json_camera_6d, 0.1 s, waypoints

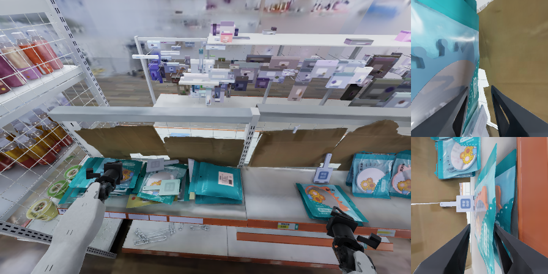R 570 334 620, 48 -28 83, -4 94 34, 44. L -445 149 728, -21 -26 94, 16 -96 -23, 43. Base. Camera 723, 0 -71 -70
{"right": {"position": [0.570, 0.334, 0.620], "rotation": [0.878, 0.196, -0.436, -0.040, 0.939, 0.343], "gripper": 0.044}, "left": {"position": [-0.445, 0.149, 0.728], "rotation": [-0.965, -0.103, -0.243, 0.161, -0.959, -0.233], "gripper": 0.043}, "base": [0.000, 0.000, 0.000]}

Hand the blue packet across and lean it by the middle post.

{"right": {"position": [0.571, 0.330, 0.621], "rotation": [0.882, 0.134, -0.452, -0.039, 0.976, 0.214], "gripper": 0.045}, "left": {"position": [-0.445, 0.163, 0.710], "rotation": [-0.966, -0.114, -0.231, 0.162, -0.967, -0.198], "gripper": 0.045}, "base": [0.000, 0.000, -0.005]}
